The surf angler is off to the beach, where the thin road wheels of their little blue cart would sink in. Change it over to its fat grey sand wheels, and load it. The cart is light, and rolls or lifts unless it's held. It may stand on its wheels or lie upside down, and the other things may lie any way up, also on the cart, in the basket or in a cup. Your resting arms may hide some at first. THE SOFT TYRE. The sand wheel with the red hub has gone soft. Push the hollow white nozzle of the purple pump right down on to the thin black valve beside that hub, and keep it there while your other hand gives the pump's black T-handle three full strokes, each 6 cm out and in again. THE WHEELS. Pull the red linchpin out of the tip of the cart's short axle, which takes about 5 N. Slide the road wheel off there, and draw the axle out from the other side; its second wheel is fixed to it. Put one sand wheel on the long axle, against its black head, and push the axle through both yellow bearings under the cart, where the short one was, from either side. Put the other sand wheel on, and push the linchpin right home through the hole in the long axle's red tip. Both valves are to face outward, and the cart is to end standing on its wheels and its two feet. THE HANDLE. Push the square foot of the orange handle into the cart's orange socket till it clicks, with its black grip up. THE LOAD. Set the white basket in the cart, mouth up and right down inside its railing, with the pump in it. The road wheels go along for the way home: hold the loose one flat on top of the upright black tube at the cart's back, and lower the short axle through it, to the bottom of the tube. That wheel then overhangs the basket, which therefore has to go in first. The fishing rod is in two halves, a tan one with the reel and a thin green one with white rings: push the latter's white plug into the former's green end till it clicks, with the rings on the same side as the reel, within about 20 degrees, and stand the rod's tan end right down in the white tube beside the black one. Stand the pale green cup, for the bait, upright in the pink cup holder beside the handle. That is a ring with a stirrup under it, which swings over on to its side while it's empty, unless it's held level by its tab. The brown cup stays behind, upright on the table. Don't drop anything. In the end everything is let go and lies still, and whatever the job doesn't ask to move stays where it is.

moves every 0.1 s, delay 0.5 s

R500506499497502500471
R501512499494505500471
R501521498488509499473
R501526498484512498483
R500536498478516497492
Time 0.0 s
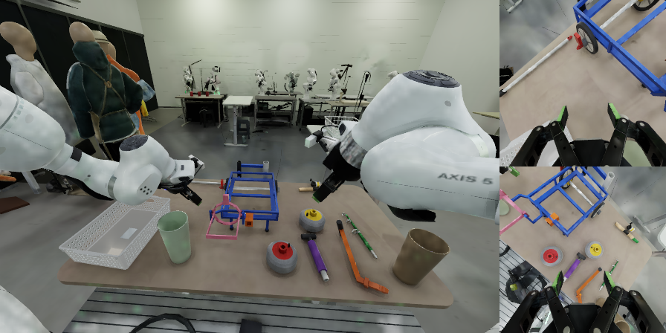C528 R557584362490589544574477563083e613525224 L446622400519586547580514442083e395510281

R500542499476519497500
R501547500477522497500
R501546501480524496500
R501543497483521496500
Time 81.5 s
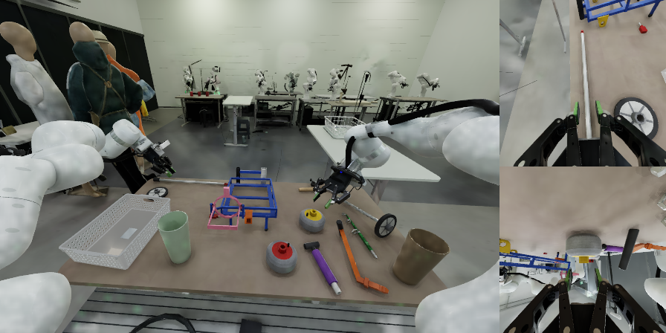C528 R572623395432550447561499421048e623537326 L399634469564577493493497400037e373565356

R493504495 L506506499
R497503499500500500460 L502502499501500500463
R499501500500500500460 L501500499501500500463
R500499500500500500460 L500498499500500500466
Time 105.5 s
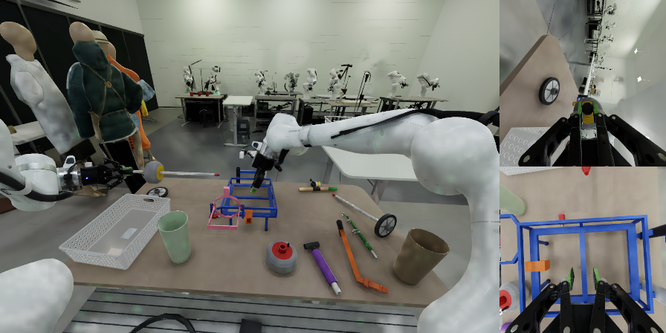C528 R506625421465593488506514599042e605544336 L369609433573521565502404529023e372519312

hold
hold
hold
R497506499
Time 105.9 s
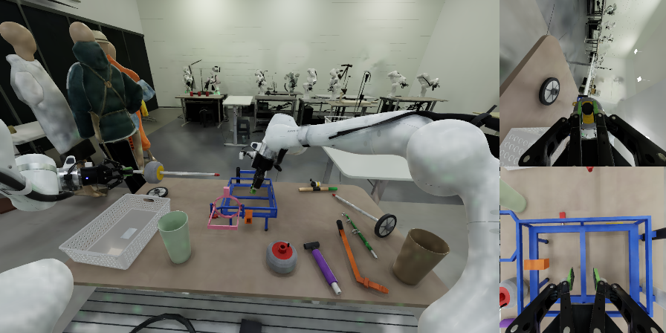C528 R506626421466593487504515599042e604546337 L369609433573521565502404529023e372519313

R495513499
R492519499
R492520500
R493517499
R494515499
R495512500
R496510501
R498505501501500500460
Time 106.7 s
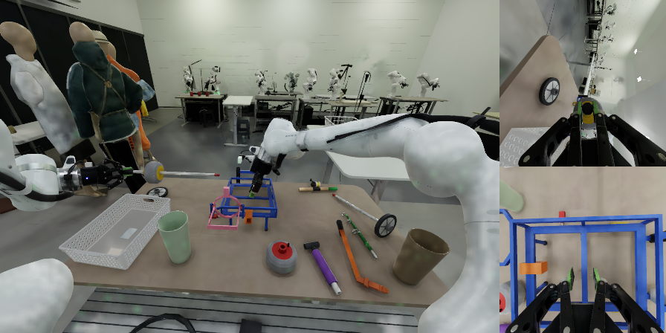C528 R504631419466593486504516599042e603547338 L369609433573521565502404529023e372519313

R499502501501500500460
R500501501500500500461
R500500501500500500470
R500500501500500500479
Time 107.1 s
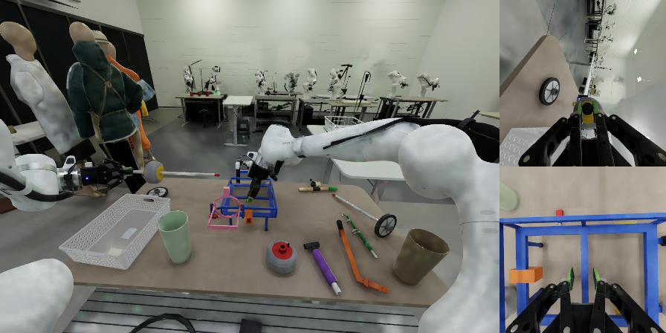C528 R502637418466593486504516599042e603549339 L369609433573521565502404529023e372519313

R499500501500500500485
R499500501500500500485
R499500501500500500485
hold
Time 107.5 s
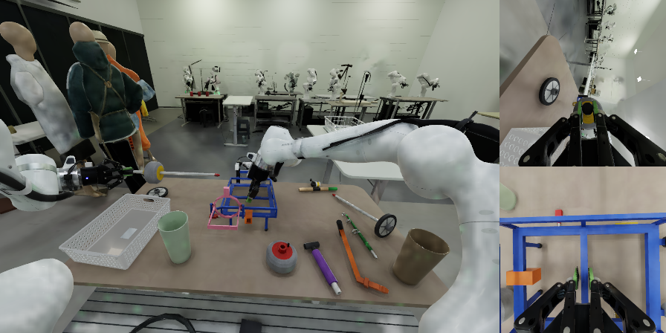C528 R502637418466593487504515599018e602549340 L369609433573521565502404529023e372519313

hold
hold
hold
hold
hold
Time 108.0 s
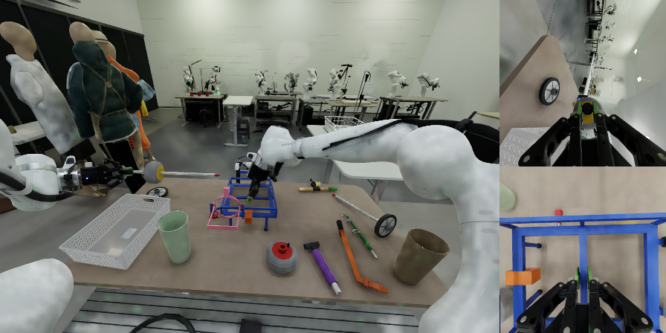C528 R502637419466593487503515599015e602549340 L369609433573521565502404529023e372519313

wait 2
R500495499505500500490
R500489497509500500490
R501481493515500499490
R502478490516500499490
R502479488517501500490
R502481487517500500490
R503482487518500500490
R501481486517501499490
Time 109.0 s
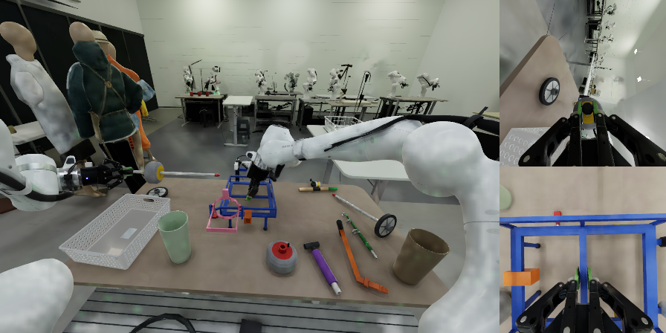C528 R501635419466594495503506600015e603545337 L369609433573521565502404529023e372519313

R501483485517501499490
R502484485517500499490
R503489488514500500490
R504492491510501500490
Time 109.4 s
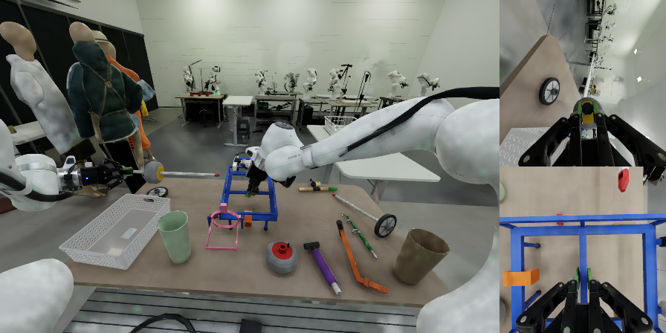C528 R501626415467592519503481598015e604531325 L369609433573521565502404529023e372519313

R502496498505501500490
R501498501
R502500502
R501499501
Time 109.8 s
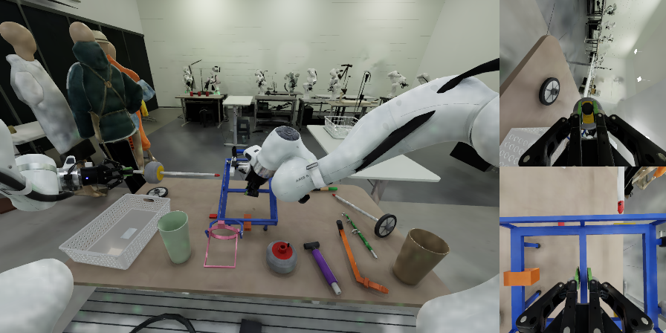C528 R501619409468585540502458591015e599521311 L369609433573521565502404529023e372519313

hold
hold
hold
hold
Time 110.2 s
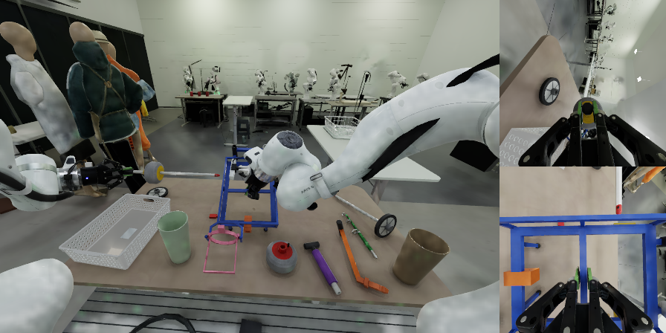C528 R501618407468583546503452588015e596518305 L369609433573521565502404529023e372519313

hold
hold
hold
hold
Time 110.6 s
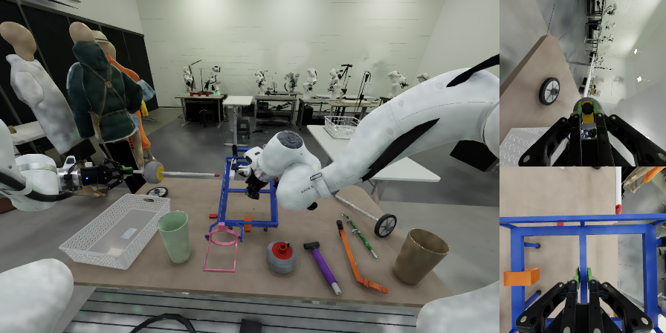C528 R501617407468583546503452588015e596518305 L369609433573521565502404529023e372519313

hold
hold
L503501500
L506502499
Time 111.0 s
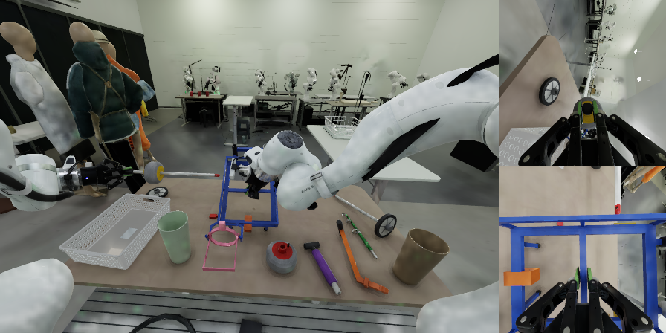C528 R501617408468583546503452588015e596518305 L369609433573521565502404529023e372519313

L506502499500499499490
L506501499
L507500499
L506500499500500499490
L506500500
L506500500
L506499500
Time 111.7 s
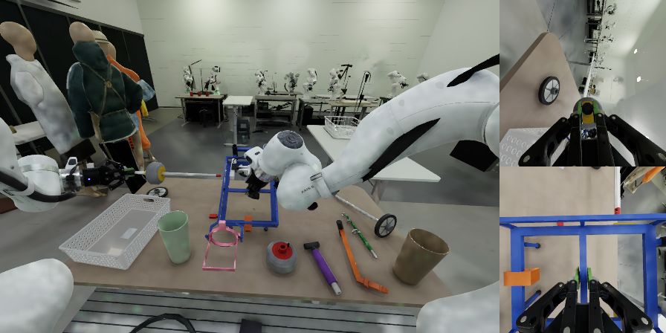C528 R501617407468583546503452588015e596518305 L371610433573521566501404529023e372519313

L506499500
L506499499
L507499499
L507499499
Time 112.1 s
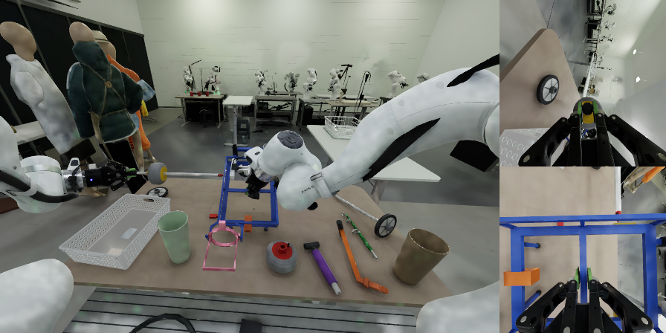C528 R501617407468583546503452588015e596518305 L373610433573520565500404529023e373519313

L507499499
L506499499
L507499500
L507499500
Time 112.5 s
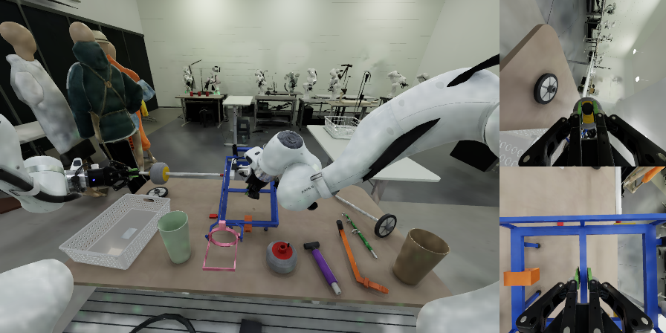C528 R501617407468583546503452588015e596518305 L376610433573520565500404529023e373518312

L507499499
L506499499
L506499499
L506499499
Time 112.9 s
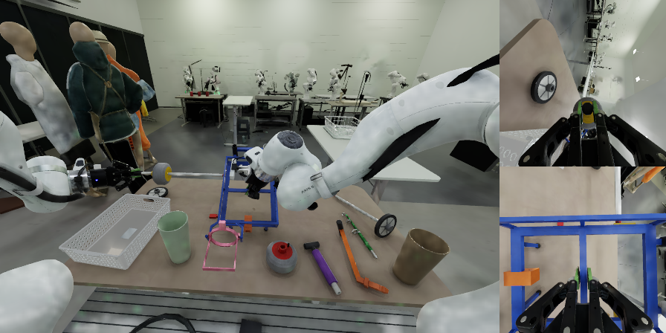C528 R501617407468583546503452588015e596518305 L378610433573520565500404529023e375518312

L503499499
hold
hold
hold
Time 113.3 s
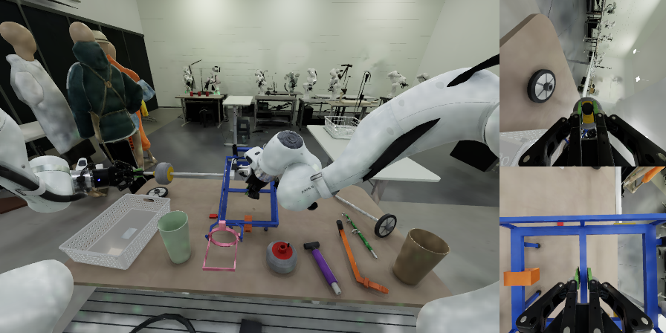C528 R501617407468583546503452588015e596518305 L381610433573520565500404529023e376517312

L506500500496500500490
L513500500492500500490
L524500499486500501490
L528500498483500501490
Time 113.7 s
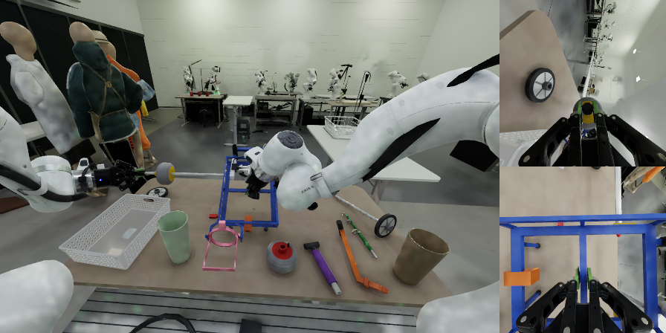C528 R501617407468583546503452588015e596518305 L382610433573520565500404529023e377517311

L529500498483501501490
L527501498483501501490
L526502498482500501490
L528500498482500502490
L531500498484500502490
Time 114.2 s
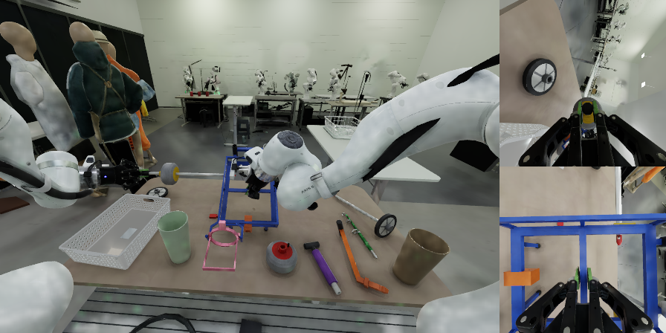C528 R501617407468583546503452588015e596518305 L389610432573529562500410543023e380515309

L532500498485501501490
L533501498484501501490
L533501499484500501490
L529501499487500501490
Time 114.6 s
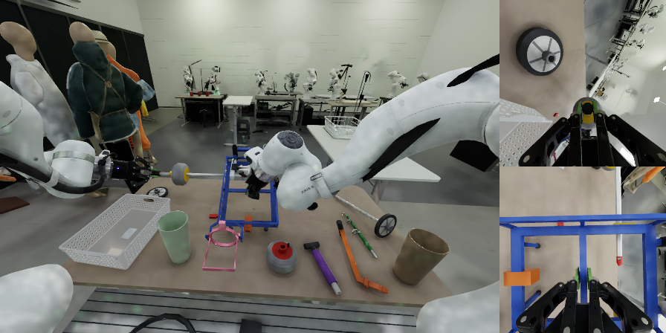C528 R501617407468583546503452588015e596518305 L401610431573545552501424565023e386514306

L525501499489500501490
L515501500493500501490
L511501501497501501490
L509502501
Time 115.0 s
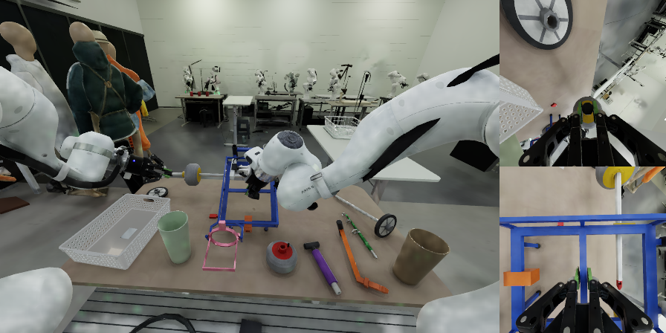C528 R501617407468583546503452588015e596518305 L415610430573556540502441581023e390513305

L511502501
L512501501
L512501500
R498499499 L521501499
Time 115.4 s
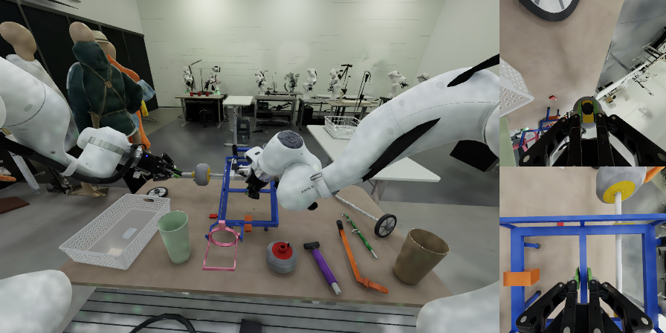C528 R501617407468583546503452588015e596518305 L424610430572562532502452588023e392513305

R497499499 L531501498
R495498498 L544500496
R491497498 L500500500500500500490
L500500500500500500490
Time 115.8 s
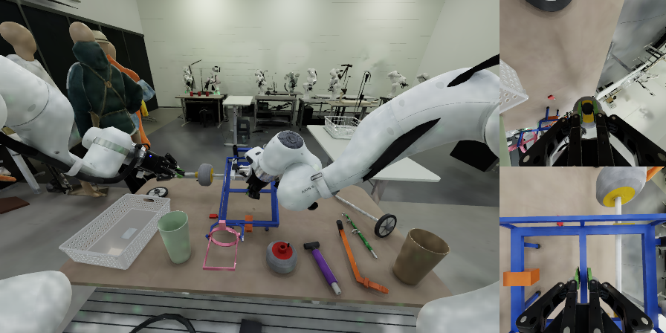C528 R502618408468583546503452588015e596518305 L428610430572562532502453588023e393513306

R502501502 L483500501
L505500498
L507501501
L502501500
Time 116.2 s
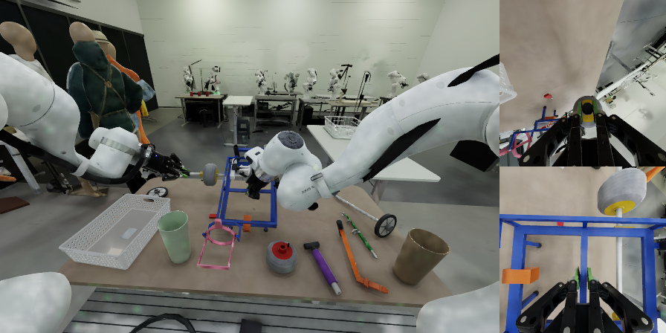C528 R501617407468583546503452588016e596518305 L435610430572562532502452588023e394513306

hold
hold
L498503502499502499490
L494505504499504497490
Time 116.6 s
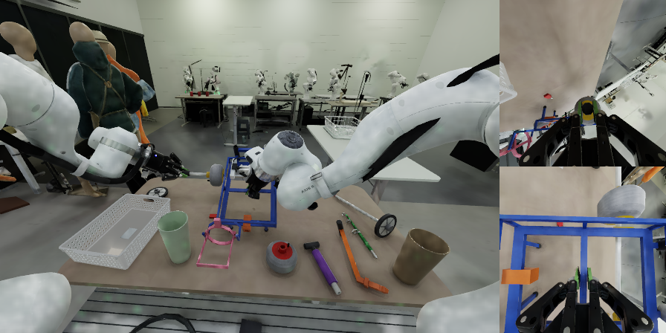C528 R502617408468583546503452588016e596518305 L433610430572562532501453588023e394513305

L489505505499503497490
L485503505499501499490
R503500502 L485500504500501500490
L487501504499502499490
L490506507498503497490
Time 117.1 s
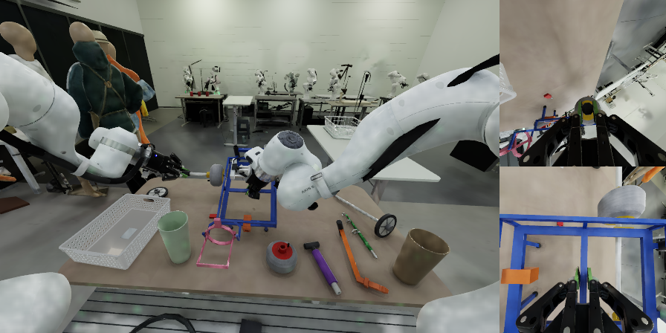C528 R501617407468583546503452588016e596518305 L433611431573561531502453588023e393513306

L494508509498504496490
L496508510499504496490
L495507509499504497490
L496503505
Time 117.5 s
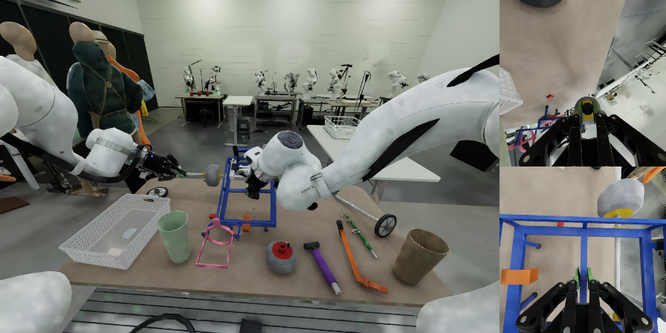C528 R501617407468583546503452588016e596518305 L428612432575560528504454589023e390515311

L498501502
hold
hold
hold
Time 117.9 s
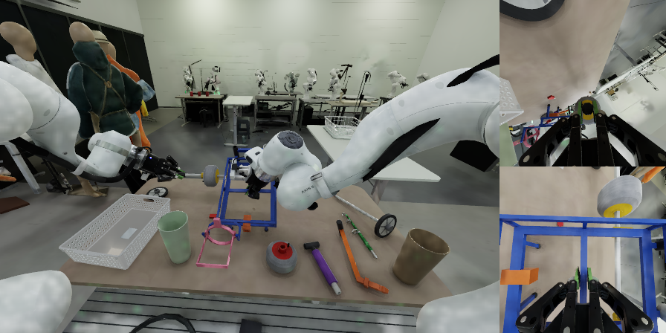C528 R502617408468583546503452588016e596518305 L426615435580556522506456590023e386518318

hold
hold
L500502499499500499490
L501504499497499498490
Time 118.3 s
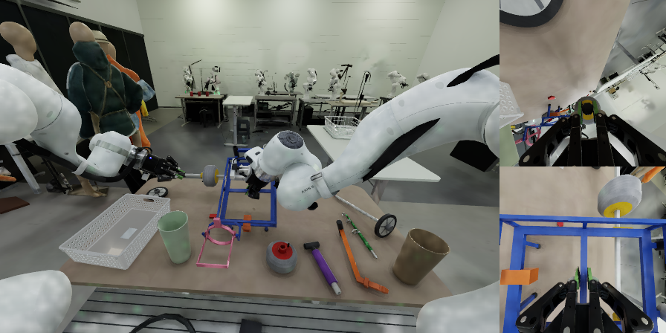C528 R502617408468583546503452588016e596518305 L426615436581555521507456590023e385519320

L504503499
L507501500
L507500501
L507500500
L507499500
L508499500
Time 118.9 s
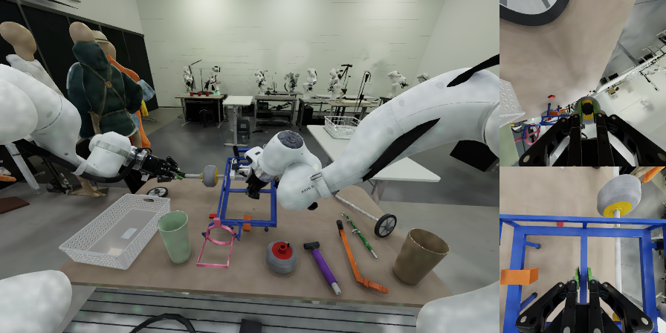C528 R502617408468583546503452588016e596518305 L426616436581555520506458591023e385519320

L508499500
L508499499
L507499499
L508499500
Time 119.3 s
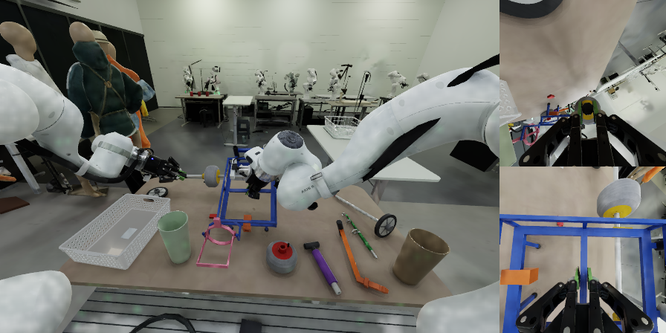C528 R502617408468583546503452588016e596518305 L428617435581555520506459591023e386520320

L508499500
L508499500
L508499500
L507498500
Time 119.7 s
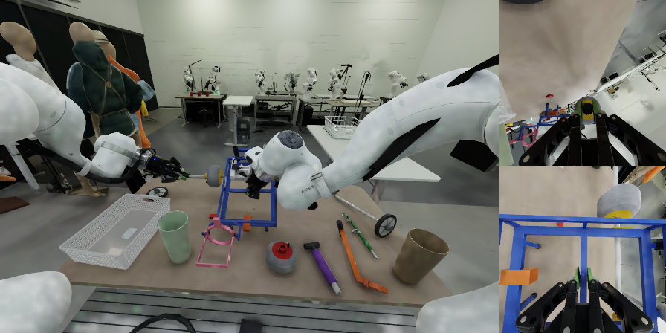C528 R502617408468583546503452588016e596518305 L430616435581555520506459591023e386519320

L506498500
L503499500
hold
hold
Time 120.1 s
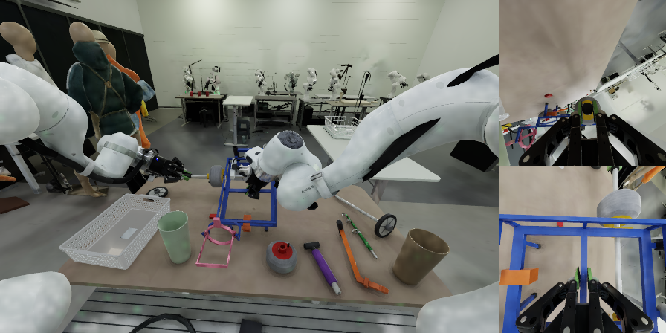C528 R501617408468583546503452588016e596518305 L433616435581555520506459591023e387519320

hold
hold
L513500500
L525500500500501501490
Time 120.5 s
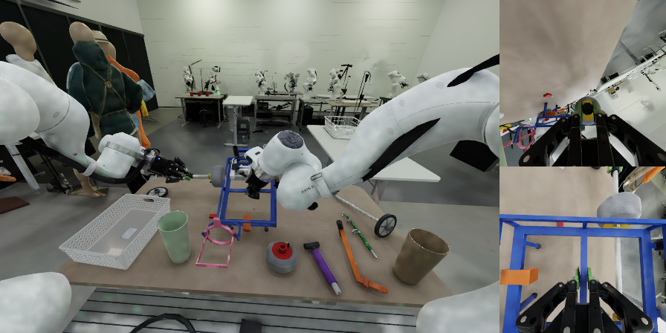C528 R501617408468583546503452588016e596518305 L435616435581555520506459591023e388519319

L532500498
L530499498
L527499496
L529498496
L525498497
L519499498
L512499499
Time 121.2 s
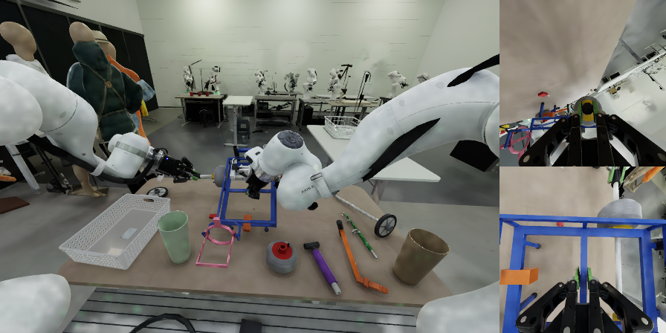C528 R502617408468583546503452588016e596518305 L445616434581555519507459591023e390519319

L510499499
L506500499
L503500499
L503500499
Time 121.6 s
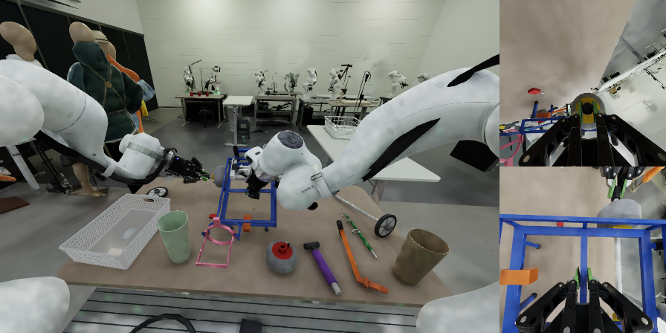C528 R502617408468583546503452588016e596518305 L455615433581556519507459591023e393518319

L503500499
L503500499
L503500499
L503500499
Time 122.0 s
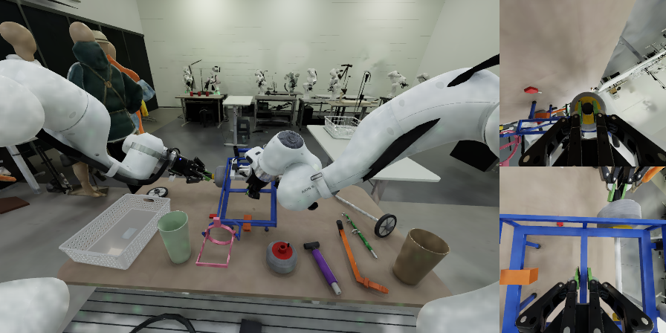C528 R502617408468583546503452588016e597518306 L458615433581556519507459591023e394519319

L503500499
R500503503497500501490 L505506501497500501490
R501507506493500502490 L506513504494500502490
R501511509490499503490 L506519507490501503490
R500511510489498503490 L504521506488501502490
R499510508489499503490 L503520505488501502490
R499510508489499503490 L502520504489501502490
R499510508489499503490 L502519505489501502490
R499511508489499504490 L502519505488501502490
R499511507489499503490 L502519505488501502490
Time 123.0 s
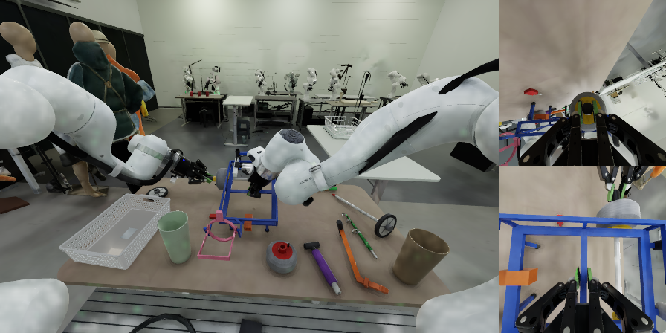C528 R503621410466586538504461592016e601522312 L459621435579560515506468595023e393521324

R498511507489499503490 L502518506488501502490
R498509505490499503490 L501515505491500502490
R497508504492499503490 L500512505493500501490
R497504501496500501490 L501505502497500501490
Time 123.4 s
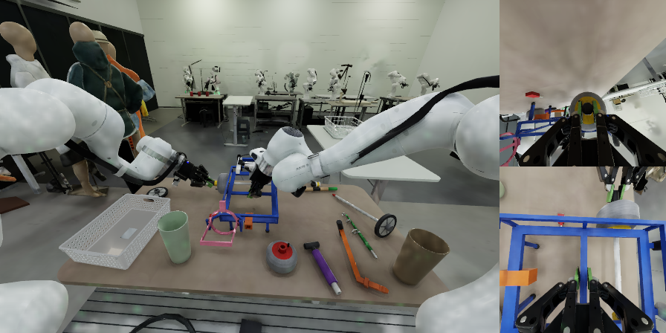C528 R503626413462590523504477597016e607529322 L459629437577563505506485599023e393527332

R497502498 L501505500
R497502497 L500505498
R497502497 L500505498
R497502497 L500505498
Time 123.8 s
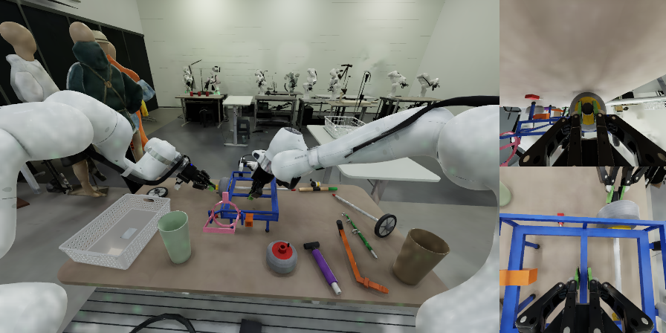C528 R504631416458590510504491600016e610537330 L459635440576565496506499600023e393533339

R497502497 L500505498
R497502497 L500505498
R497502497 L500505498
R497502497500499501524 L500505498
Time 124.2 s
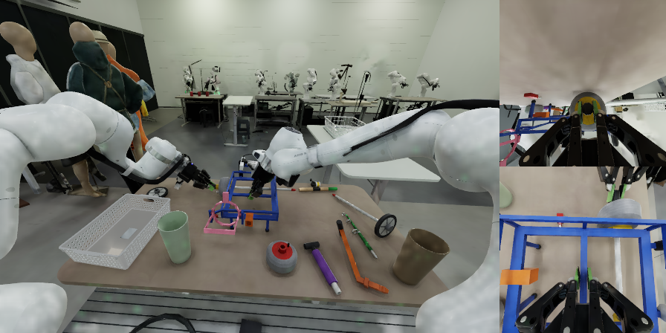C528 R504631417458591508505493600016e611538331 L459635440576565495506501600023e393534340

R497502497500499501524 L500505498
R497502497500500501524 L500505498
R502504497498500499516 L499506498
R503503500499500499508 L499506498
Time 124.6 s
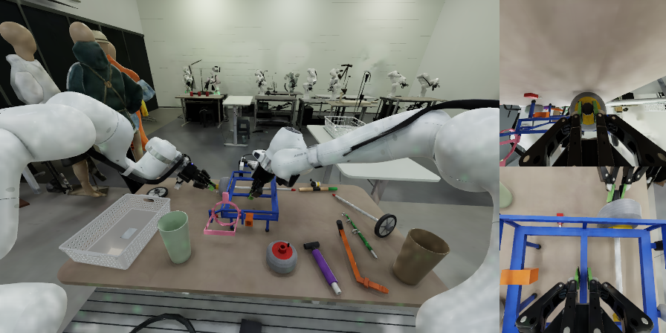C528 R504631417458591508505493600016e611538331 L459635440576565495506501600023e393534340

L499506498
L499506498
L499506498
L499506498
